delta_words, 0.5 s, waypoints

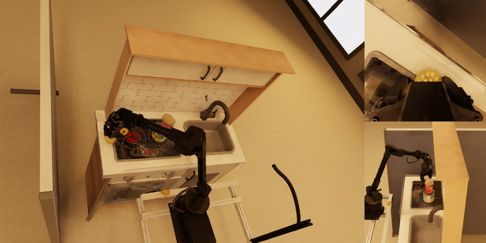R 96 896 541, 1 100 -1, -79 2 62, 48. Camera 912, 32 75 58, 92 -40 0

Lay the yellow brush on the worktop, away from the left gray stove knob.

R left 18 up 82 near 13 tipaway 1 tipleft 1 open 3
